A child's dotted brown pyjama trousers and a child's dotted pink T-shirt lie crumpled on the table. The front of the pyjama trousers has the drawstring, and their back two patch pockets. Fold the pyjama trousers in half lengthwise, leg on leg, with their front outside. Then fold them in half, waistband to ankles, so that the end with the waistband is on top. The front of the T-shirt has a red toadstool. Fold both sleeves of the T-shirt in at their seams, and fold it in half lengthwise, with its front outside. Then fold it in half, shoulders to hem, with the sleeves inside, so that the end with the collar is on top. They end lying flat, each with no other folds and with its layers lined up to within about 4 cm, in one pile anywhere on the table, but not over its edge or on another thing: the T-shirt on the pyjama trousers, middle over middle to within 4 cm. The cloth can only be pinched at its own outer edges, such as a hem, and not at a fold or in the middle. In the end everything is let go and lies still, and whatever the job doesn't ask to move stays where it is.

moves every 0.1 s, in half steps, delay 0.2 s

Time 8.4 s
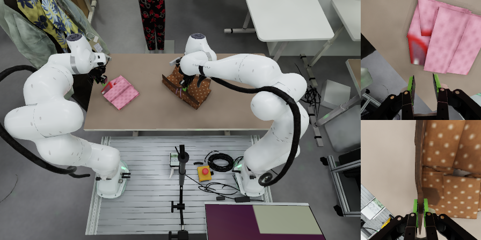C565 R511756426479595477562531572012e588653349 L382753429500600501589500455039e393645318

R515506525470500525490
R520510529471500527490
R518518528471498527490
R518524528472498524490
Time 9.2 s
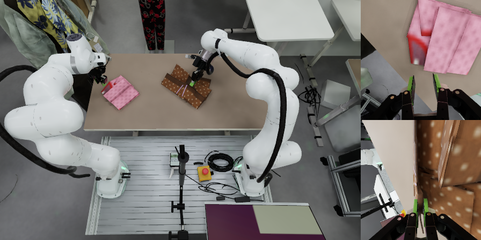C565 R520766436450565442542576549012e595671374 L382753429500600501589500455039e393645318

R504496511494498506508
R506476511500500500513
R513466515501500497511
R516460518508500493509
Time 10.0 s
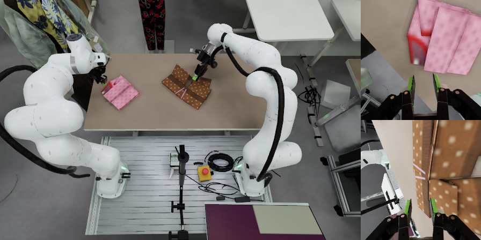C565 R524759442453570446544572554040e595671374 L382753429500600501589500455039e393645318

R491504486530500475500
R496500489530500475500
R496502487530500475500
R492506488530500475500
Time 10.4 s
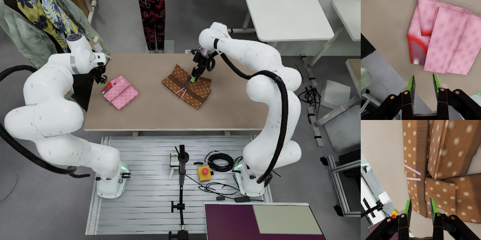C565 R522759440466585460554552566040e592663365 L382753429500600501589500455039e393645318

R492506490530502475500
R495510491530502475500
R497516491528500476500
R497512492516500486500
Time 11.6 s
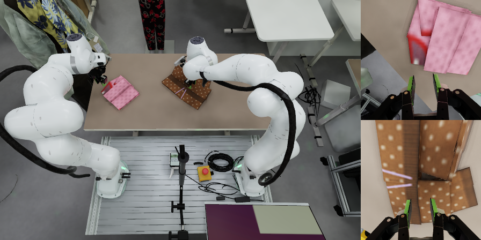C565 R519766436497600498564504577040e586654349 L382753429500600501589500455039e393645318

hold
R504496505
hold
R497496499
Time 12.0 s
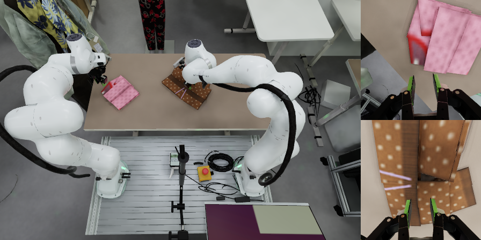C565 R519767436500600501564499577040e586654349 L382753429500600501589500455039e393645318

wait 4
R499506496
R498510494
R497514492
R496514493
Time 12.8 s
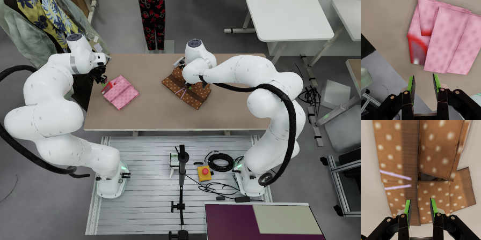C565 R519767435500600500564500577040e586654349 L382753429500600501589500455039e393645318

R496514493
R496514495
R496514495
R496512495
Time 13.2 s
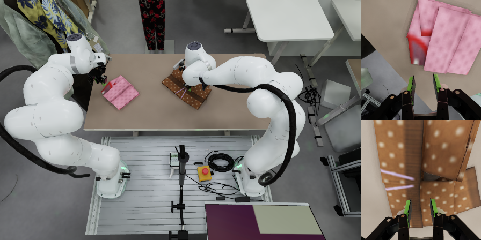C565 R519770433500600500564500577040e586654349 L382753429500600501589500455039e393645318

R496514499
R499516503
R499518504
R499516504
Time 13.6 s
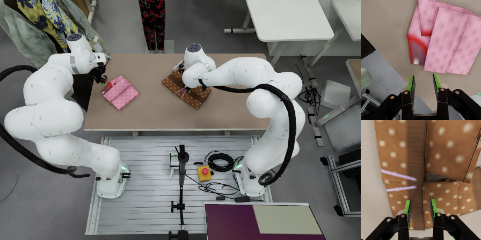C565 R518772433500600500564500577040e585654349 L382753429500600501589500455039e393645318

R499516503
R501518502
R501516502
R499514504
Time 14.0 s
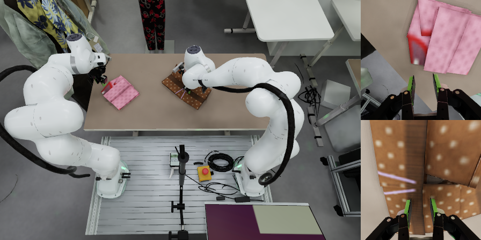C565 R518775432500600500564500577040e585655350 L382753429500600501589500455039e393645318

R499514503
R499520503
R500500500
R500500500
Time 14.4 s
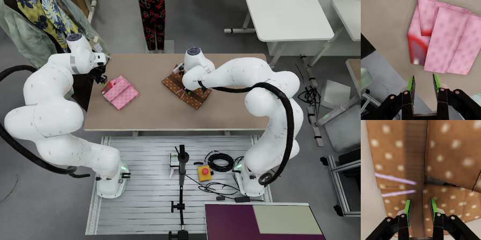C565 R518777433499600500564500577040e584655351 L382753429500600501589500455039e393645318

hold
hold
R500496500
R500490500
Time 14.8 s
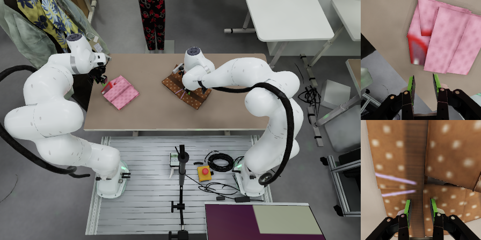C565 R518776433500600500564500577040e584655351 L382753429500600501589500455039e393645318

R501492502500500500460
R501496502500500500460
R500502500500500500464
R498502501500500500473
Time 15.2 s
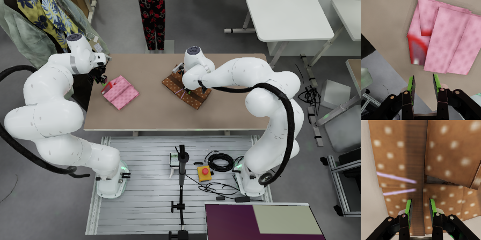C565 R518775433500600500564500577027e585655350 L382753429500600501589500455039e393645318

R498502501500500500483
R498500501500500500489
R498500501500500500489
R498500501500500500489
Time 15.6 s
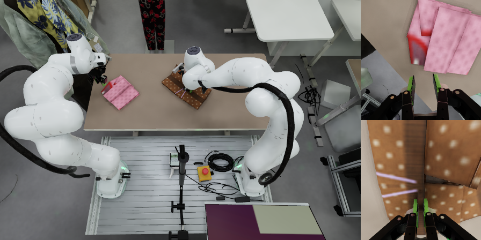C565 R518775433500600500564500577012e585655350 L382753429500600501589500455039e393645318

hold
hold
hold
hold
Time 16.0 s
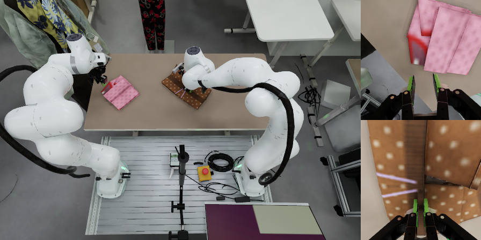C565 R518775433500600500564500577012e585655350 L382753429500600501589500455039e393645318

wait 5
R501484504
R502468506500498500490
R504432511502496499490
R507408515503494501490
R509396527510492499490
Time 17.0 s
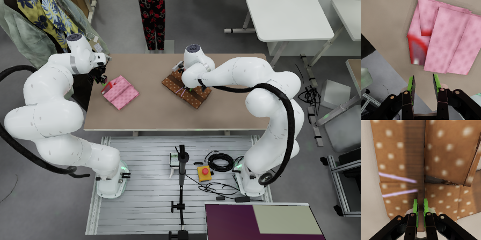C565 R518766435500600502563499578012e586653347 L382753429500600501589500455039e393645318

R510400537516490497490
R509406546521490495490
R510404549524488496490
R513404551526488495490
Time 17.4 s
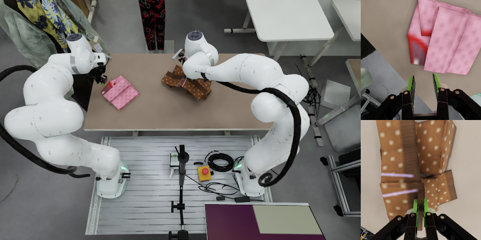C565 R519744444501599515557487581012e589650341 L382753429500600501589500455039e393645318

R512406547526490495490
R510406549526490495490
R512404553527490497490
R512404555527492499490
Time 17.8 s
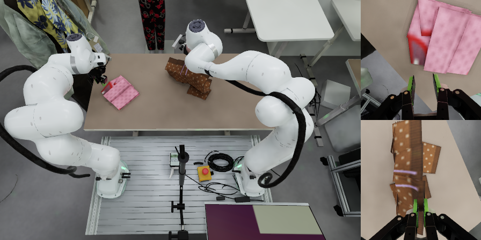C565 R521726453502595532550472582012e591648337 L382753429500600501589500455039e393645318

R510406556528492501490
R510408556530492501490
R512408555530494501490
R512408555528494501490
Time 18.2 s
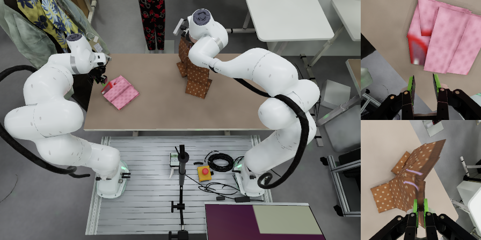C565 R523703466499585553546453576012e592647335 L382753429500600501589500455039e393645318

R510406556528494503490
R511406558530494502490
R511408558530494502490
R512408559530496502490
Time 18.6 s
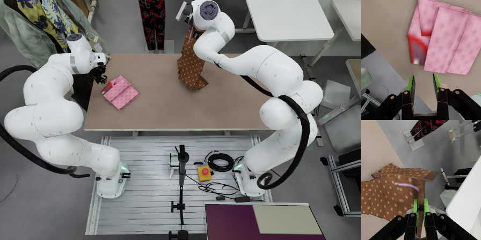C565 R525682478495571570544438565012e593647335 L382753429500600501589500455039e393645318

R512408566531498504490
R510412566530498507490
R510412566530498507490
R512408566532498506490
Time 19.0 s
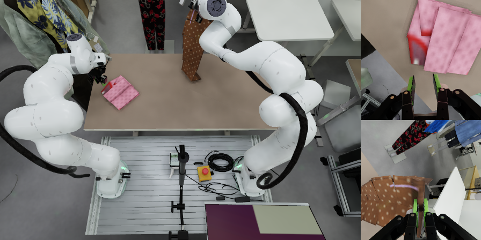C565 R528663492491553584545427551012e593648339 L382753429500600501589500455039e393645318

R508408563534500506490
R507414552534498506490
R506418544531496504490
R503440528524496502490
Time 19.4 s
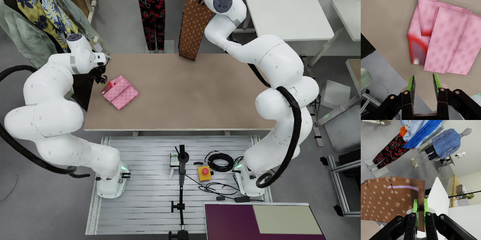C565 R530644503488532594548419534012e593650345 L382753429500600501589500455039e393645318

R502460518518498502490
R497484505509500501490
R503492501
R500498500
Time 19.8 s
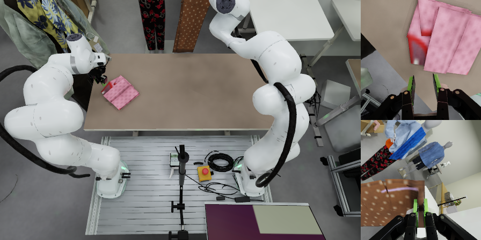C565 R530637507487522597549416526011e592652348 L382753429500600501589500455039e393645318

hold
hold
hold
hold
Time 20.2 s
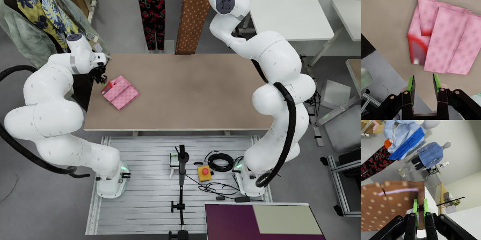C565 R530637507487522597549416526011e592652348 L382753429500600501589500455039e393645318

hold
hold
hold
hold
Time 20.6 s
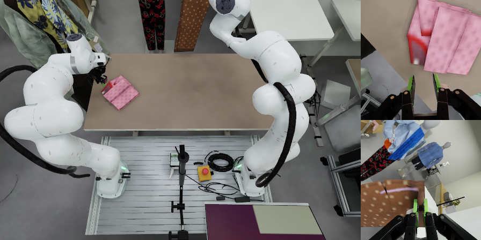C565 R530637507487522597549416525011e592652348 L382753429500600501589500455039e393645318

hold
hold
hold
hold
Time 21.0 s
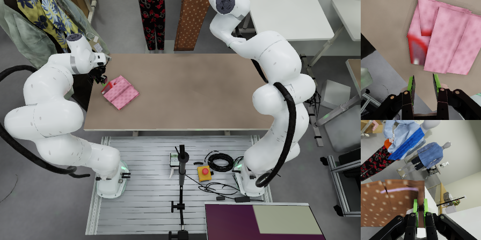C565 R530637507487522597549416525011e592652348 L382753429500600501589500455039e393645318

hold
hold
hold
hold
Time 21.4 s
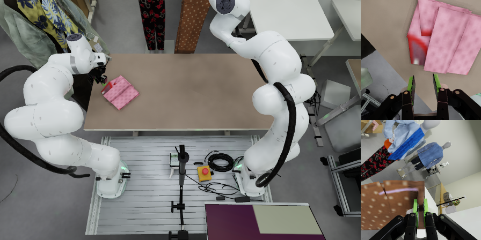C565 R530637507487522597549416525011e592652348 L382753429500600501589500455039e393645318

hold
hold
hold
hold
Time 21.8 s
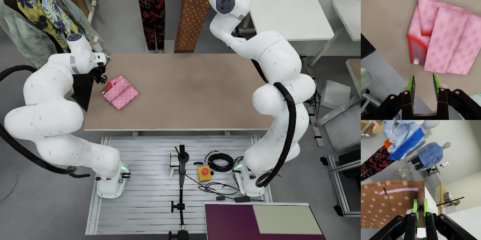C565 R530637507487522597549416525011e592652348 L382753429500600501589500455039e393645318

hold
hold
hold
hold
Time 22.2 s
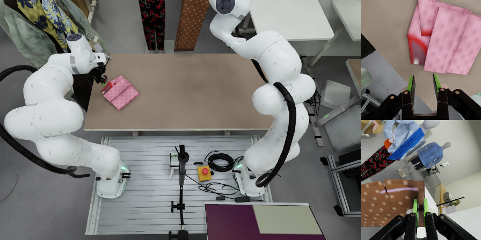C565 R530637507487522597549416525011e592652348 L382753429500600501589500455039e393645318

hold
hold
hold
hold
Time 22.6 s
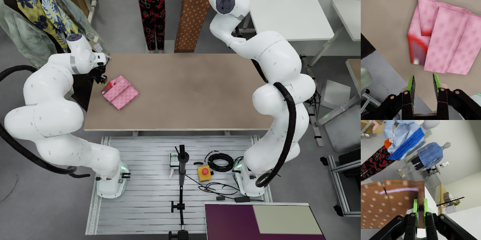C565 R530637507487522597549416525011e592652348 L382753429500600501589500455039e393645318

hold
hold
hold
hold
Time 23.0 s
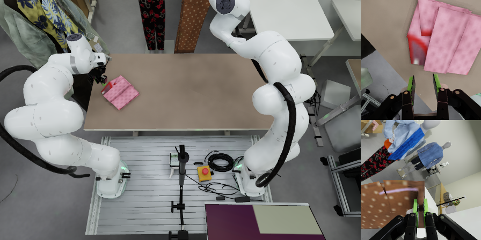C565 R530637507487522597549416525011e592653350 L382753429500600501589500455039e393645318

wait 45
R499502515
R500506532499500498490
R498512556
R498514568499498496490
R496510565
R497526554499498496490
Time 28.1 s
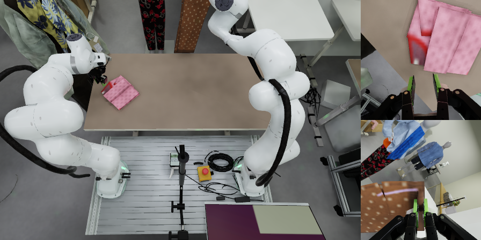C565 R530640516487522597547415526011e590657356 L382753429500600501589500455039e393645318

R498542543498498494490
R499542534
R501546521497498497490
R501556508
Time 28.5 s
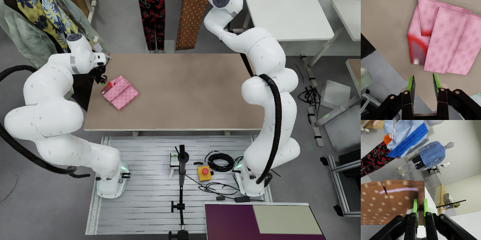C565 R530649527487524596544414527011e588664366 L382753429500600501589500455039e393645318

R499570503494498496490
R503542501
R503538497497498499490
R502552493497498497490
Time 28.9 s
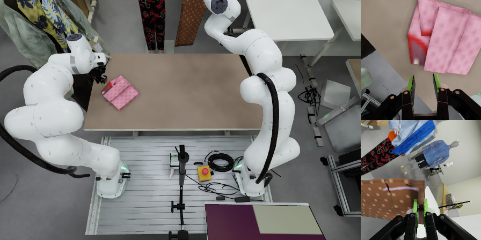C565 R529660528486527595541414530011e587666367 L382753429500600501589500455039e393645318

R502578493494498496490
R503544495
R502536487495498497490
R502552480494498496490
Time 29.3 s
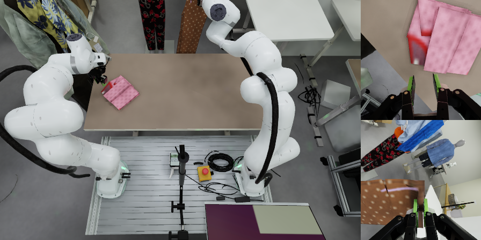C565 R529671528485530594539414533011e588665366 L382753429500600501589500455039e393645318

R501574477492496496490
R501542485
R504534480495498497490
R502546468492498494490
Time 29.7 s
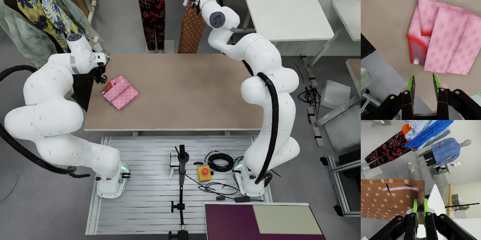C565 R529683524484534593536415537011e588663364 L382753429500600501589500455039e393645318

R501568460490496495490
R504538475495498497490
R502528470495498497490
R497536454492498496490
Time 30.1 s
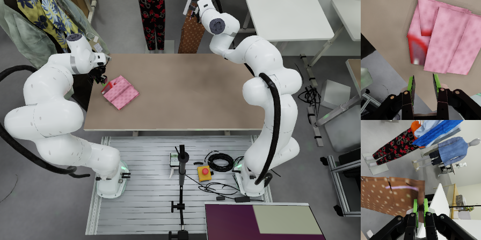C565 R529693519483539591533416542011e588660360 L382753429500600501589500455039e393645318

R497552440490498495490
R500540439492498496490
R498532437492498496490
R496532432492498496490
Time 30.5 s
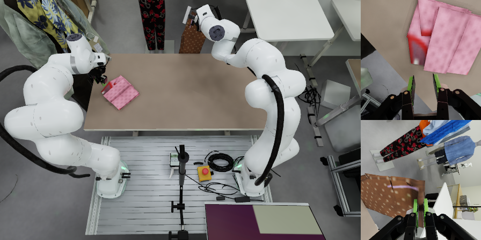C565 R528702508483545588529417548011e589656355 L382753429500600501589500455039e393645318

R500520456
R500516456496500499490
R498518444493498498490
R495526422491498497490
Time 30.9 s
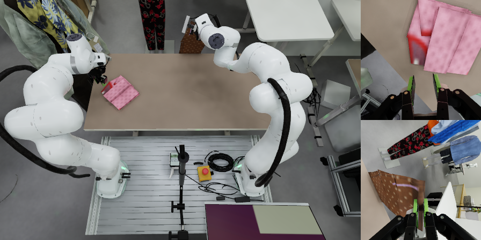C565 R527707497482548586527419552011e591652347 L382753429500600501589500455039e393645318

R500512451
R500510456497500499490
R496512444495498497490
R494512420493498498490
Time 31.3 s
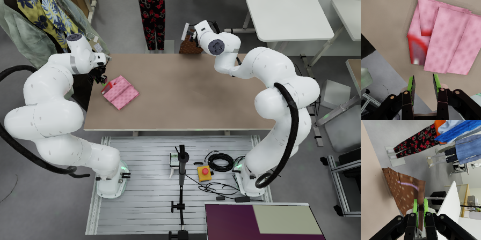C565 R526709488482552584526420554011e594649341 L382753429500600501589500455039e393645318

R499502448
R499508452496498499490
R496512444493498498490
R494510420491498499490
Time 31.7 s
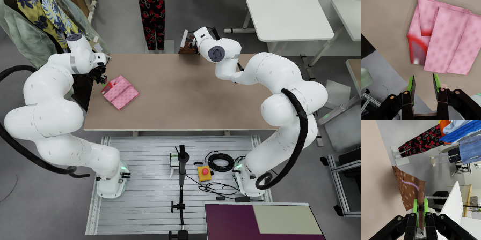C565 R524712475481555581524422558011e597646332 L382753429500600501589500455039e393645318

R499502446
R499508452496500499490
R496512444495498497490
R495510422493498498490
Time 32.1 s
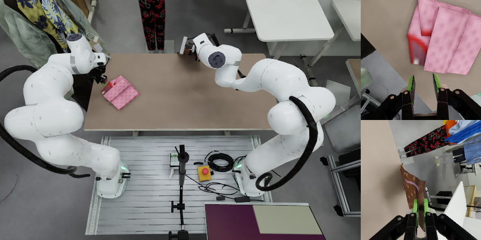C565 R523712465481558579524424561011e600644326 L382753429500600501589500455039e393645318

R501502447
R500508451495500497490
R495512442493498498490
R494512420491498499490
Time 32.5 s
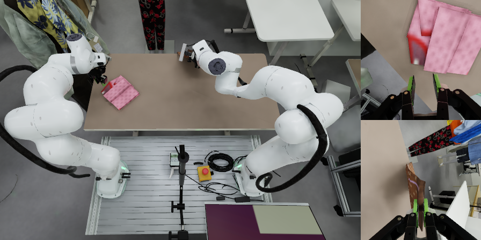C565 R521714452480561577522426564011e604643317 L382753429500600501589500455039e393645318

R501502447
R499508452495498497490
R495512442493498498490
R497512421493498498490
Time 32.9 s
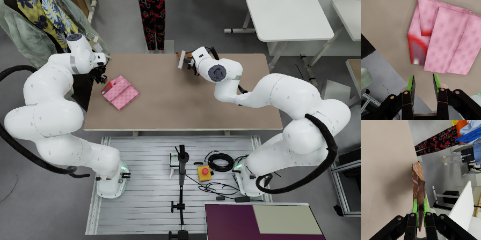C565 R521715442480564575521428567011e608643311 L382753429500600501589500455039e393645318

R501504447
R499506452493500498490
R495508442491498497490
R494506420488496496490
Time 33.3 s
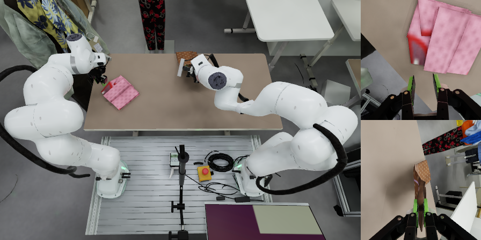C565 R519717428480567571519432570011e613644304 L382753429500600501589500455039e393645318

R503502446493500498490
R499504452491498497490
R493506441488496496490
R494504420485496494490
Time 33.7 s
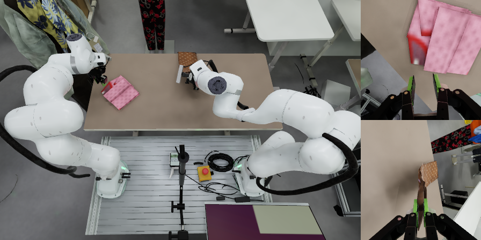C565 R518717418480571567518435574011e618645301 L382753429500600501589500455039e393645318

R504500448492500494490
R500504451490498495490
R493506441488496496490
R492502420485496494490
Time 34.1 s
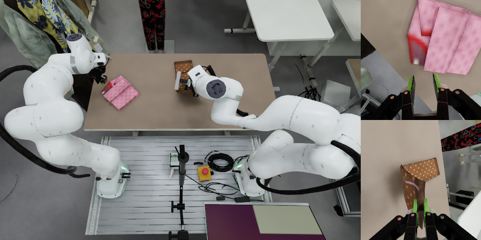C565 R517718407481577562514440579011e623647298 L382753429500600501589500455039e393645318

R502500449490498495490
R501504460491498497490
R497504461491498497490
R496502451490498495490
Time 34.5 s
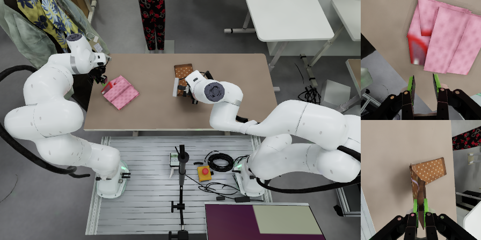C565 R515718394482582554511447584011e627648297 L382753429500600501589500455039e393645318

R499498460492498496490
R501502470495498497490
R502504476
R504504480495500497490
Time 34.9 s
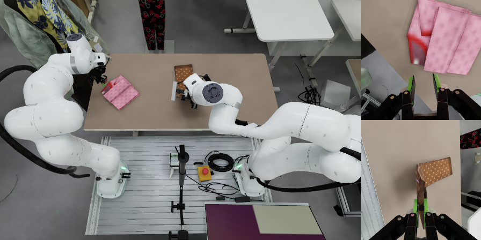C565 R514717387483585551509450586011e628648297 L382753429500600501589500455039e393645318

R502504482
R500502481495498497490
R500502481
R502502480
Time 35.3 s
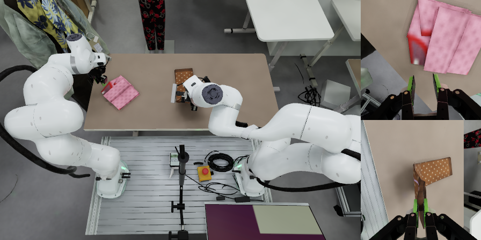C565 R514718384484586549509452587011e629649297 L382753429500600501589500455039e393645318

R501502485497500499490
R503504491
R503502497
R503502497
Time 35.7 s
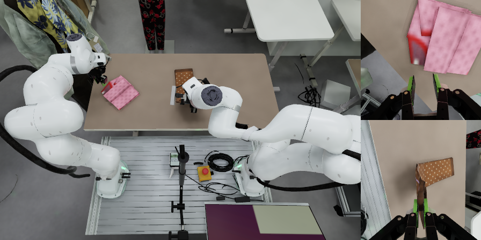C565 R514718382484586548508453588011e630649296 L382753429500600501589500455039e393645318

R503502497
R503504497
hold
hold
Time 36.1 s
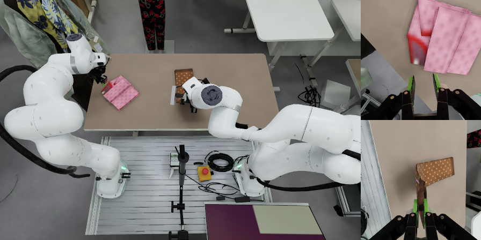C565 R514718382484587547508453588011e630649296 L382753429500600501589500455039e393645318

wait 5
R497498509497498499490
R496498520497496499490
R489498544495494497490
R484502558492492496490
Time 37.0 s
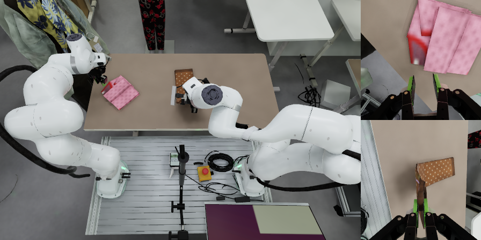C565 R514718383484587546506454589011e628648298 L382753429500600501589500455039e393645318

R481500570490490495490
R481498570492488494490
R482496567492490494490
R481500568490492495490
